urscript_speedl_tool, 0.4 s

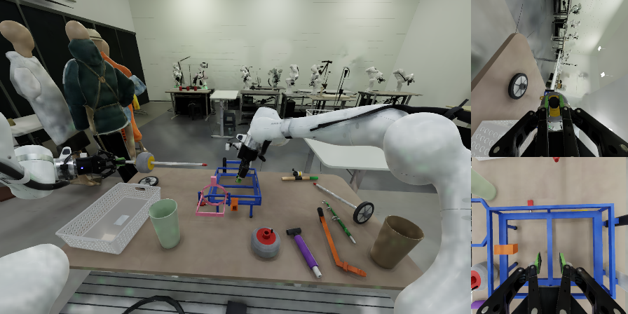R 24 480 683, -34 93 -13, 3 15 99, 42. L -537 420 724, 73 21 65, 2 -96 29, 23. Camera 571, 1 47 88, 100 -1 0

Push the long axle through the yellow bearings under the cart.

speedl(in_tool([0.002, 0.002, 0.056, 0.00, 0.00, 0.00]), a=5) # right
rq_move(127) # right
speedl(in_tool([0.000, 0.000, 0.000, 0.00, 0.00, 0.00]), a=5) # left
rq_move(255) # left
